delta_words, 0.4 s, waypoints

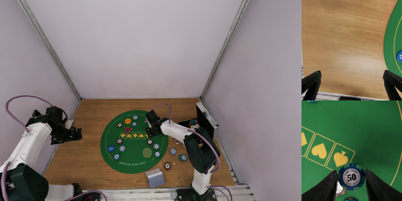R 16 761 422, -19 92 33, 90 3 44, 39. L -444 659 317, -3 99 16, 98 0 20, 88. Camera 817, 1 72 69, 100 -1 0

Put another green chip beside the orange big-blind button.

R left 94 down 3 away 71 tipaway 1 cw 1 tipright 2 close 3 L right 0 tipaway 0
